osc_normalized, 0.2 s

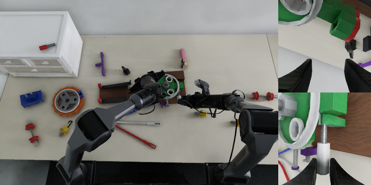R 313 -148 63, 21 72 -66, 5 -68 -73, 15. L 408 24 125, 65 17 -74, -44 88 -19, 41. Camera -11 4 989, 37 5 -93, 2 -100 -4

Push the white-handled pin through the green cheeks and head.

[0.018, -0.001, 0.000, 0.000, 0.000, 0.000, 1.00, 0.032, 0.114, -0.001, -0.057, -0.015, 0.117, 0.17]
